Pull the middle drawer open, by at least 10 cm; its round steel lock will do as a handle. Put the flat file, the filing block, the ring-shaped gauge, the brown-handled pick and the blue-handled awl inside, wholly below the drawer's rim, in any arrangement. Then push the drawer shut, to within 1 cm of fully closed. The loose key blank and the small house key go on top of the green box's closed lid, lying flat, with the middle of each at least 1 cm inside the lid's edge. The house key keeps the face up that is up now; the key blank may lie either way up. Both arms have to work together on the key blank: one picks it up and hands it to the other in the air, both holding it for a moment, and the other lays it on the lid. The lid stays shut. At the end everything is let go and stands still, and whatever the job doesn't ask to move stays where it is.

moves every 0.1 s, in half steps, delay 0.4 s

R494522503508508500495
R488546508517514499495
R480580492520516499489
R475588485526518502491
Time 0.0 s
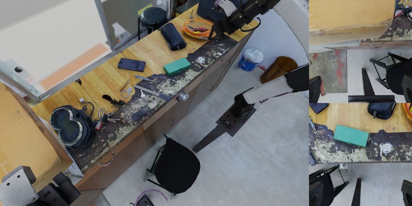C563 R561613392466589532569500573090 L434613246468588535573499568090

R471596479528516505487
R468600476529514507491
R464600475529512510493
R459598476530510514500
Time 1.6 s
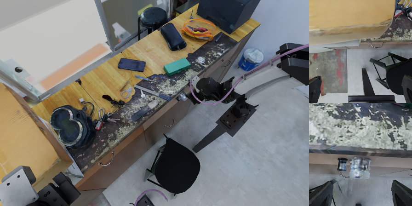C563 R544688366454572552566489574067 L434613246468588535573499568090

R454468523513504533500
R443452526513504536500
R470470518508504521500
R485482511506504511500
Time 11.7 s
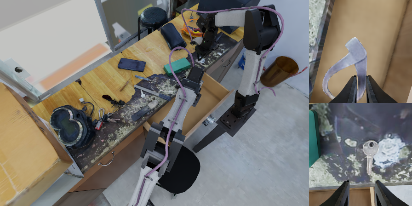C563 R565679417497600494575507566028 L543681349521592532586499448010

R511500502501506496500 L491512522504492498500
R507500501 L491512516501494499500
L492510512
L498504509
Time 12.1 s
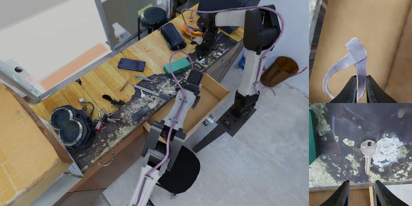C563 R566679418498600494576505565028 L543682350521592533586499449010

L503494506
L506490505
L504494501
L504496498
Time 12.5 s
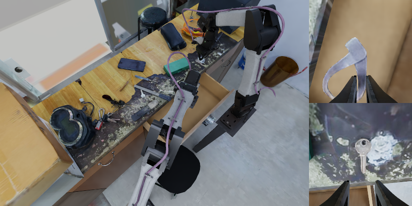C563 R567679418500600495577504563028 L541685351520592533587499451010

L503500497
hold
L503500497
L503500497
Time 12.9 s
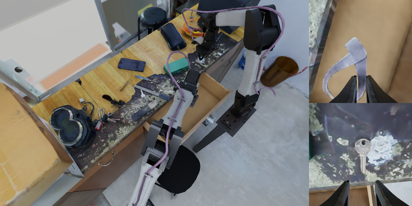C563 R567679418500600495578504563028 L542684352520592535587499451010

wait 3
R498526514504502504500 L506522508506500497500
R495552528509504505500 L511546521513500495500
R498562523507504504500 L511582518511500497500
R499562516503502503500 L508610512507500498500
R499552504500500500500 L503626506
R500544503500500500500 L499630501500500500500
R503544494493500499500 L499624499
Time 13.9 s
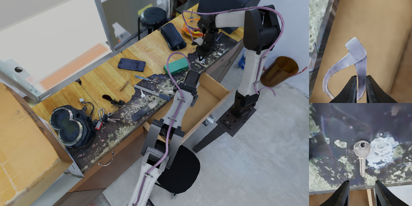C563 R567684419499600496578503562028 L542687354522590538587499451010

R505546483489500498500 L500620500
R508546480487500496494 L498610496500500500500
R510558471483500495494 L497602492
R512560470481500494488 L495578490499500501500
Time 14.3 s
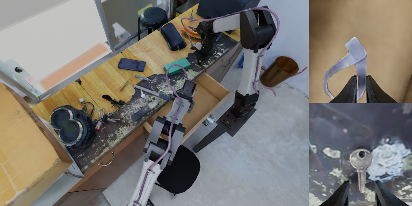C563 R568691418500600494578504562028 L542708354521590537587499451010

R510564468481500494488 L498552493499500501500
R510558471483500495490 L500530500
R507552474484500496492 L502520504
R509548476484500496494 L502514504503500500514
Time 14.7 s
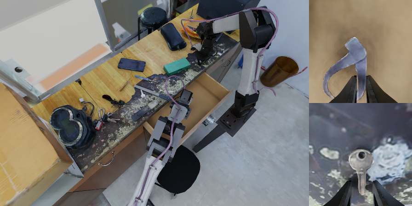C563 R568691418500600494578504562019 L541725352520592535587499451010

R506542479487500496495 L501514501500500500513
R504528484491500498495 L499512499500500500509
R502514491494500500495 L498512496
R505484483490498499504 L494486486494500503500
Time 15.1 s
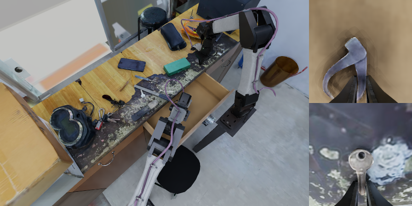C563 R568691418500600494578504562009 L541728351520592534587499451013

R507454474489496498500 L491458478490500505500
R486420471489464498500 L488410472489500506500
R460388479493434502500 L488360472489500506500
R425386496503404508500 L491314483492500503500
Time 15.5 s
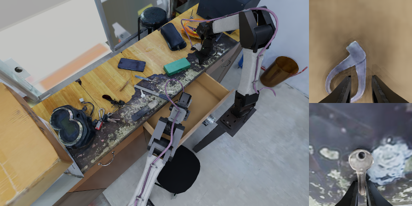C563 R568691418500600493578504562009 L541728352521591535587499451023

R401404493507384510500 L493298490496498502500
R396438483505380507500 L484308485492482500506
R399462480503382506500 L472322480486466501506
R413476488502406504500 L448340485484426496524
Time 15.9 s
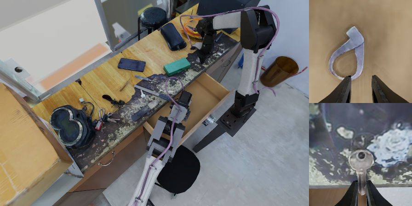C563 R564680415503599489563506577009 L540716349518594529587499452023

R426490492500426503500 L426350492484392491521
R455502496500460500500 L413386509491374483511
R476504497500484500500 L406418528501368479500
R489502500 L402456527503370479500
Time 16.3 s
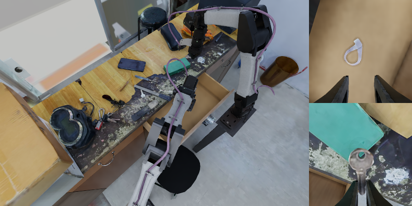C563 R548672410503600495512504599009 L540688351516594531593496463038

R492500503 L405476524505372480500
R492500503 L410482518508376480500
R492500503 L409488514508378480500
R492500503 L423494510507408487500
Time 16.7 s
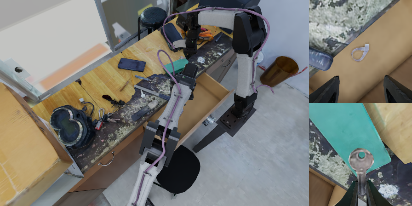C563 R544672409504600496498505600009 L529677354505593535597487521049

R492500503 L434498507503438494500
R493500502 L453498500500464500500
R494502500 L472498495499480501500
L478504491497488503500
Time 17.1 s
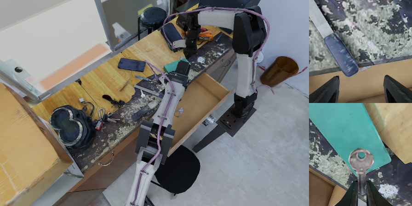C563 R544672409504600496498504600009 L517677357493592538569477568049

L481508491496492504500
L481508491495494506500
L481508491495494506500
L481506491496496504500
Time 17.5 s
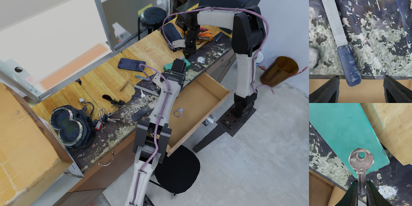C563 R543672410504600496498504600009 L514675358491592538559474576049

L486506495
L490506496
L496500496
L500500497
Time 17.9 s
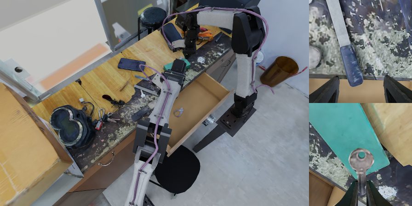C563 R543672410504600496497504600009 L513676357489592537558475578049

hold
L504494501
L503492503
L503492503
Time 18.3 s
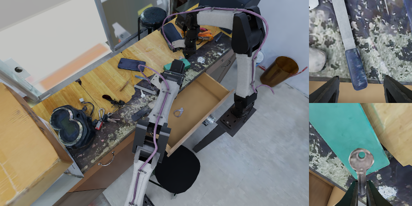C563 R543672410504600496497504600009 L511677357488593536558477579049

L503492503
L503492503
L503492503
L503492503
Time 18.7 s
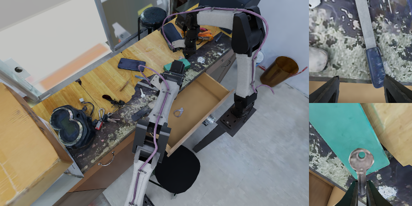C563 R543672410504600496497504600009 L511677356487593535558478579049

L503492503
L503492503
L503492503
L503492503
L503494503
L503494503
L492484520515496519500
L482476538528490540500
L485476546534488548500
L498482544536488550500
L506504538530488547500
L504530531524486544500
L508572524512492528500
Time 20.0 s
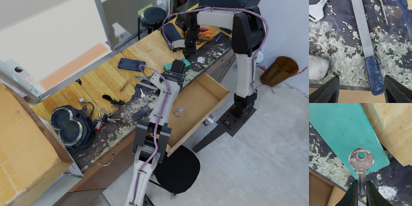C563 R543672410504600496497504600009 L509673360476586544558477578049

L512602517502498510500
R499500501 L507604510
R499500504 L504604498494500503500
R491522510503500503500 L500606492487502505494
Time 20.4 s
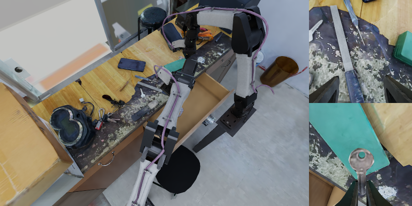C563 R543672410504600496497504600009 L513669366460572556560474576049

R485544513506500505500 L497606489485502505494
R489552506504500504500 L496604480482502505488
R497552497500500500500 L496604472478502507488
R498540496 L496594472479502505488
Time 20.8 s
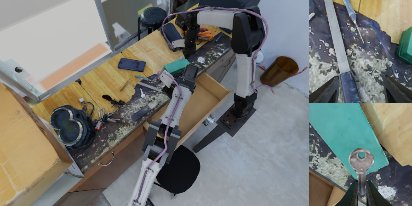C563 R543672410504600496497504600009 L514677367460572557560473575047

R500532497500500500500 L496588475479502505488
R501526496499500499514 L496578478482502505488
R503522494497500500513 L495570479485502505488
R505518491496500499508 L496558483487502505490
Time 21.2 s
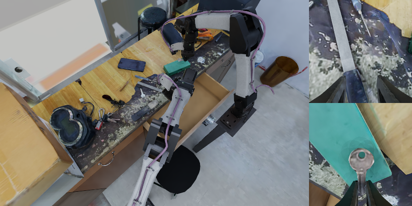C563 R542678410503600497497504600009 L513683366460573555560476576030

R508514488 L497552486489500503494
R512484481493500496500 L497538492493500505500
R517454475490498493500 L497524497497500503500
R462442476503478503510 L497494489493504505500
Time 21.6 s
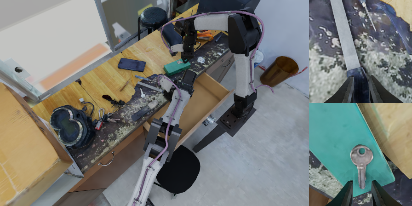C563 R542680410504600496497504600021 L513685366459574554561478576012

R404440480519458515510 L498466482487508505500
R361456465526442522506 L518436462475550504500
R343464458531436526500 L540404447466592499500
R343468461531440528500 L544392423463618496500
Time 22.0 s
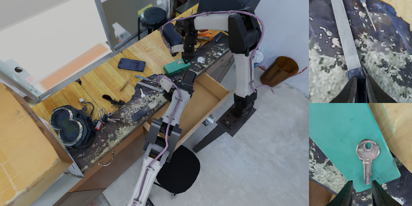C563 R542677408506600493495507600025 L513685366459574554561478576010

R346472464531442528500 L542396422470630491500
R347478462528446529500 L539436416479632494500
R347490459525446526500 L542476413484634496500
R350504456522450523500 L559508424496634496500
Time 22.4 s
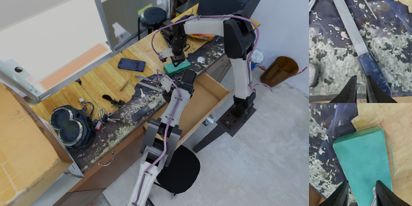C563 R521675397498600503463497593030 L516674357475582551581489557010

R351512455522452520500 L575518436508634491500
R354510452522454520500 L589530451522632488500
R351504452522454523500 L597536459533632485500
R354502452522458523500 L600546465542626481500
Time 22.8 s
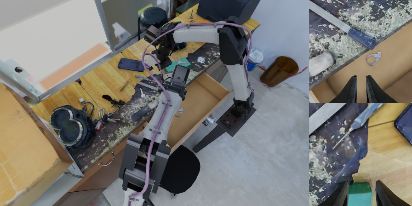C563 R498673387484598511438482576030 L519663344508588547599489502010

R355504453519460523500 L600550465546624477500
R375504461516470521500 L575562463529592480500
R394504467512478519500 L551578460512562487500
R437502486508488512500 L530574468501536493500
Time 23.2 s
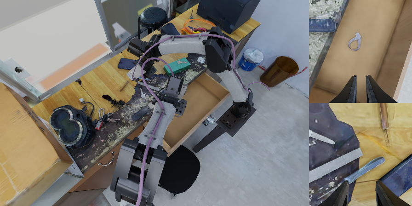C563 R477676377473595513423470557030 L530670335539584538582487445010

R466498501506496508500 L519558474497522494500
R486496509 L518536484497514494500
R492498512 L517526488497512494500
R493500510 L515528487494510495500
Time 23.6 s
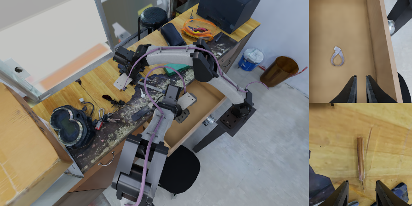C563 R460678369463592514419460543030 L537677330555578531558490419010

R493502510 L514530485494510495500
R495502509 L511528488496508496500
R493502507 L507520490497504497500
R493498505 L504510493
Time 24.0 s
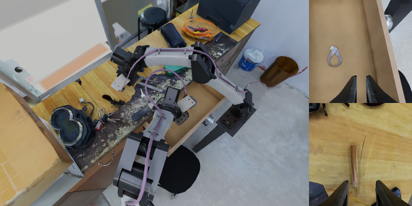C563 R459677369462591514419459542030 L538678330557577530556491417010

R494498503 L501502499
R497498503 L500500500
hold
hold
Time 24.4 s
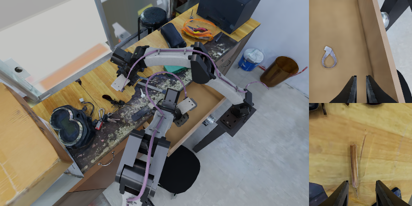C563 R458678370461591515419459542030 L539681328559576526553488416010

hold
hold
R498502485465506506511
R493500472428512513511
